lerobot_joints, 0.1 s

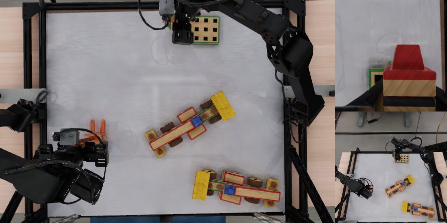R joints -38 135 120 -63 -8 -35, 295 -44 72, 1 26 -97, 100 -4 0, 31. L joints -31 89 73 -82 -11 -121, -95 241 139, 24 0 -97, 1 100 0, 31. Camera 0 -11 858, 0 0 -100, -1 -100 0
{"right_j1.pos": -38.2, "right_j2.pos": 134.6, "right_j3.pos": 120.2, "right_j4.pos": -63.3, "right_j5.pos": -8.5, "right_j6.pos": -35.2, "right_grip.pos": 39, "left_j1.pos": -30.7, "left_j2.pos": 88.9, "left_j3.pos": 73.0, "left_j4.pos": -81.9, "left_j5.pos": -11.1, "left_j6.pos": -121.1, "left_grip.pos": 39}

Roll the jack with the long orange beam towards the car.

{"right_j1.pos": -37.7, "right_j2.pos": 134.3, "right_j3.pos": 123.7, "right_j4.pos": -67.1, "right_j5.pos": -8.2, "right_j6.pos": -33.6, "right_grip.pos": 0, "left_j1.pos": -31.0, "left_j2.pos": 87.5, "left_j3.pos": 76.2, "left_j4.pos": -84.0, "left_j5.pos": -11.1, "left_j6.pos": -119.7, "left_grip.pos": 0}
